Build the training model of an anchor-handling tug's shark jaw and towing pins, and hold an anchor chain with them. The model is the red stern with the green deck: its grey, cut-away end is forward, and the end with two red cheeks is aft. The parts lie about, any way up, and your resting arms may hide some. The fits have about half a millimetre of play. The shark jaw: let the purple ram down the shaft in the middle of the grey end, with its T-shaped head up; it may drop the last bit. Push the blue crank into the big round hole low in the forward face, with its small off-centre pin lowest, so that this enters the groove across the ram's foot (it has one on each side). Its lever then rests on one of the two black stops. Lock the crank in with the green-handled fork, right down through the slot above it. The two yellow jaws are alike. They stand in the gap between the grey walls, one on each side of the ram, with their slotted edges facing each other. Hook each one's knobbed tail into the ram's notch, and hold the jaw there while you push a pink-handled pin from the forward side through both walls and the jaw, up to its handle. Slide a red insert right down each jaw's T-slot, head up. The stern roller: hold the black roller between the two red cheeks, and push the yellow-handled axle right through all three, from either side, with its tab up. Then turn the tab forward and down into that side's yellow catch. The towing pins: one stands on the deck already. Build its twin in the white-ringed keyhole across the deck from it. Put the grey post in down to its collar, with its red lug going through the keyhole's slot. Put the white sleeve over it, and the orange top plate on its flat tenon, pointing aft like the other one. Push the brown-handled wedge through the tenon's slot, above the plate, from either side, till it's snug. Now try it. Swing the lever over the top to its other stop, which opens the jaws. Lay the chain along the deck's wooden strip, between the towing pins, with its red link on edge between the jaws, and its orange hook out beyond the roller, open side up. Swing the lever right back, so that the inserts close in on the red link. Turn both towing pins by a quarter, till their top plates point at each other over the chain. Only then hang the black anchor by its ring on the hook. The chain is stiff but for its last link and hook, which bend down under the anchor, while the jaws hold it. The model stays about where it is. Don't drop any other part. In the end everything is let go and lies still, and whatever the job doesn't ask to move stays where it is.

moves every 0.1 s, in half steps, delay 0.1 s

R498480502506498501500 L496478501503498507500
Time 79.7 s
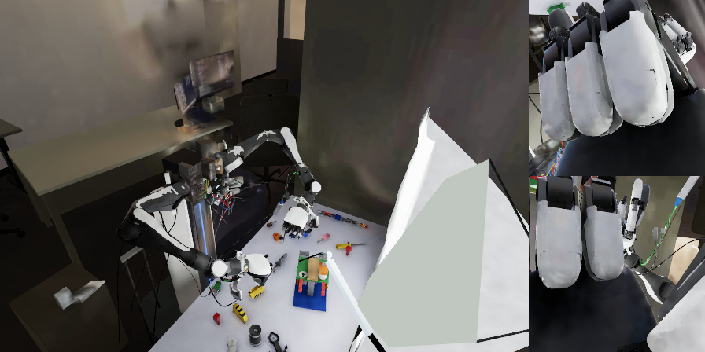C532 R485740451485579560404502472095 L524743514439577517464492407094

R496458501510496500500 L486458499503496513500
R486452517515492499500 L476450497500494516500
R471456530518492502500 L462452498502492519500
R466466535518492502500 L459460499504494519500
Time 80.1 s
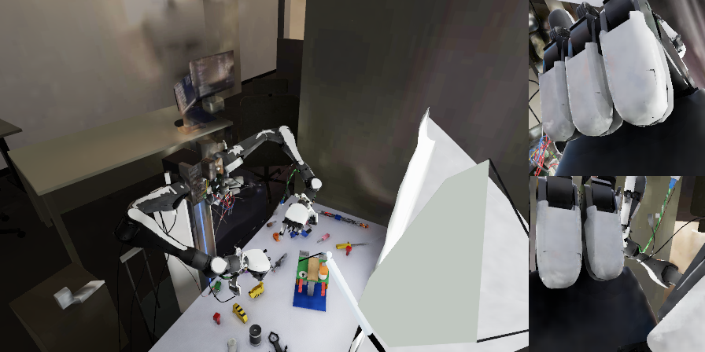C532 R482733455480572567405502470095 L522736515431570517468492405094

R461472545520490502500 L453466500504494519500
R459480548520492502500 L452472502504494519500
R461486547518492504500 L452474502504494519500
R470490534513494505500 L465482502503496513500
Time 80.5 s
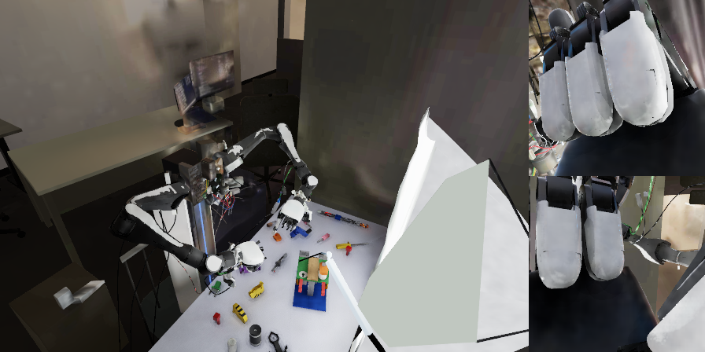C532 R475729463475562575407505465095 L513730515421560516474492404094

R478488526512496503500 L471484500502496511500
R479488522510496500500 L474484498502496511500
R481488522508496502500 L476484499500496508500
R484490519508498502500 L480488498501498506500
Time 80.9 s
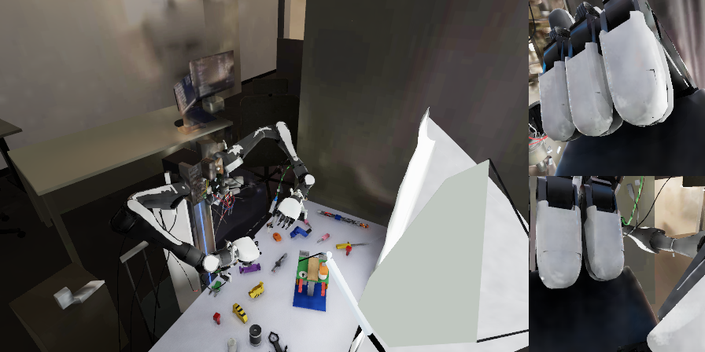C532 R471727469472555579407506463095 L508727515417554515477492403094

R489492514506498499500 L484490499501498506500
R492494508 L490492498
R492486507 L488486499
R490478508 L487480503
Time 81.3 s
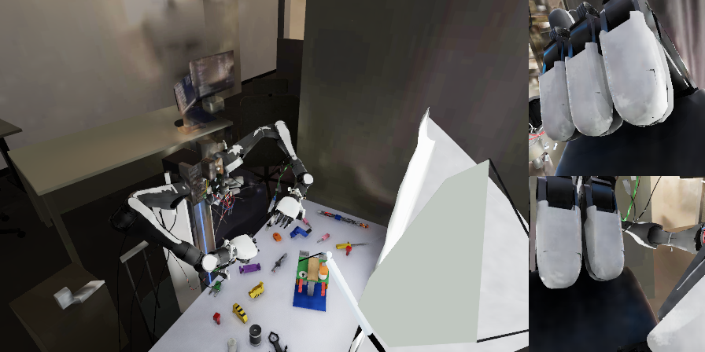C532 R469725471470552580408506462095 L506725516415551514479492403094

R495482503 L489484502
R500492500 L494492499
L497498497
L497498497
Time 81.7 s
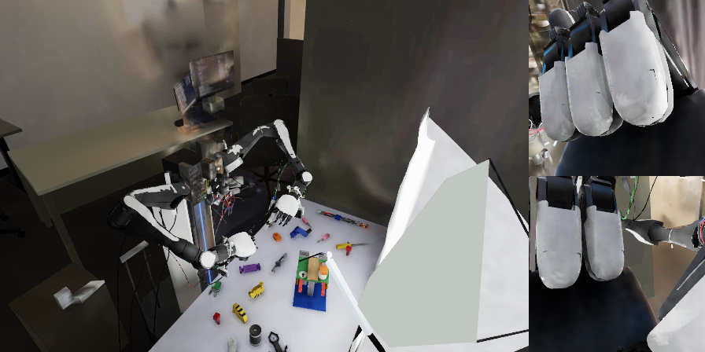C532 R468723472470552580408506462095 L505723516415551514479492403094

L497498497
L497498497
L497498497
hold
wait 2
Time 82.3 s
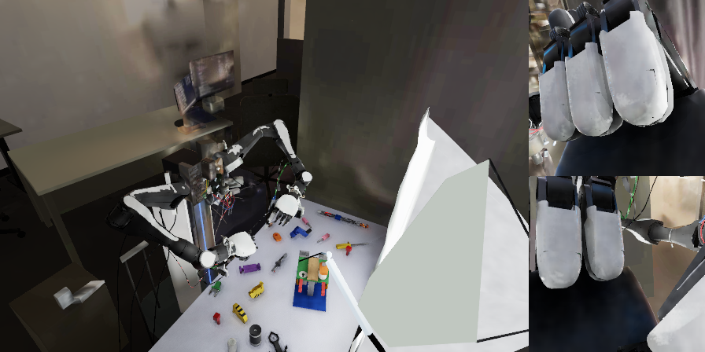C532 R468723472471552580408507462095 L505723516415551514479491403094

hold
L490514498501494496460
L483528494501488494460
L477542503499484496461
L481548512492480498478
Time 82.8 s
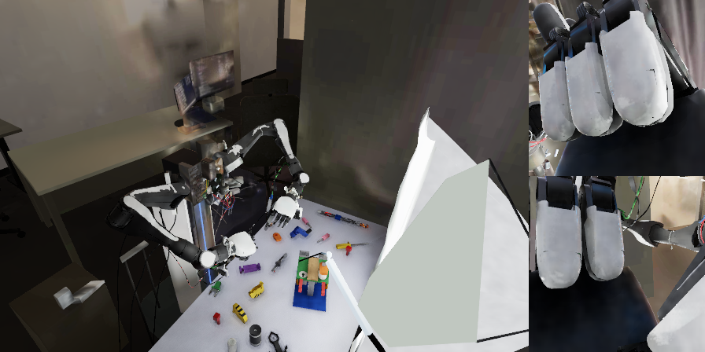C532 R468723472471552580408507462095 L504725515416554511482491402067

L477558522493476503490
L473564523495474505500
L476544517498482508500
L468546507499484506500
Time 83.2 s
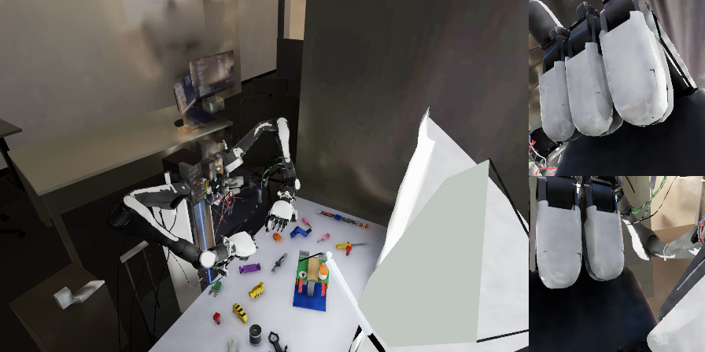C532 R468723472471552580408507462095 L501738518420559493496484401046

L470558497495482495500
L461564502500482498500
L450558487505484495500
L445552472506484489500
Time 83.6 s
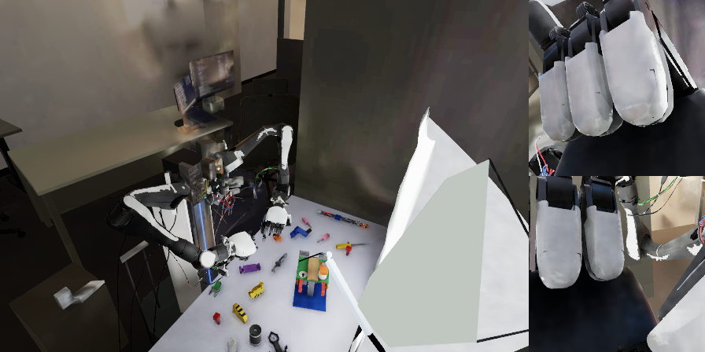C532 R468723472471552580408507462095 L498749518426565483506482402046

L443542469506488491500
L439530460510490490500
L442526448514490485500
L447512460509494496500
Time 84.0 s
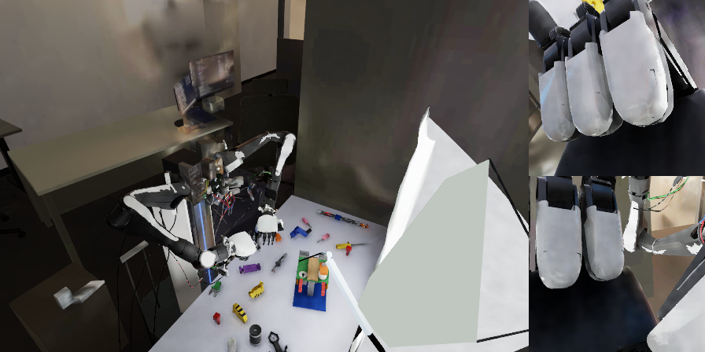C532 R468723472471552580408507462095 L491757511439577482512486402046

L443504459508496500500
L455506453513494487500
L447498441513492488500
L438494445511494494500
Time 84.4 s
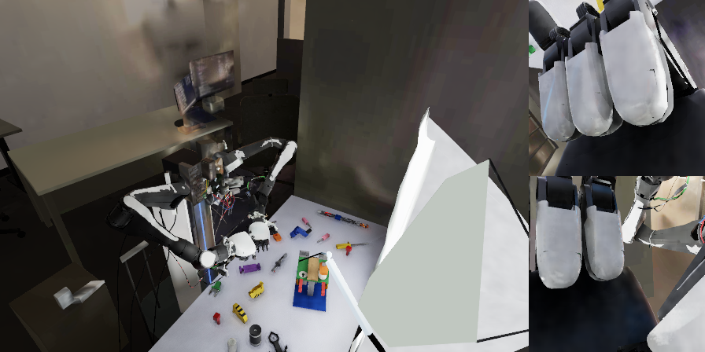C532 R468723472471552580408507462095 L486759502451586485515492401046

L447496460508496500500
L460498467506496499500
L472502471508496493500
L477500473505494495500
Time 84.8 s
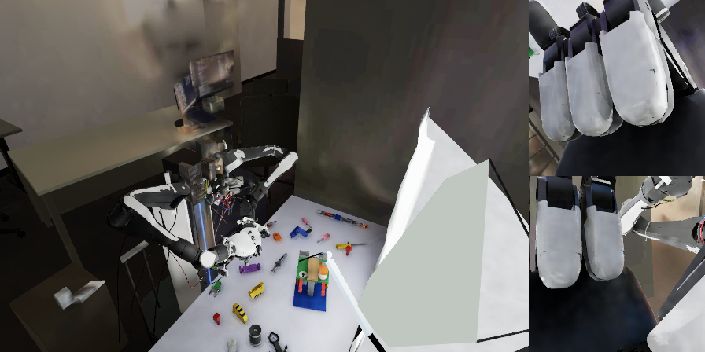C532 R468723472471552580408507462095 L479759495456589490516497401046

L477502476505496497500
L482502480505498497500
L487502485503496497500
L490506488503496495500
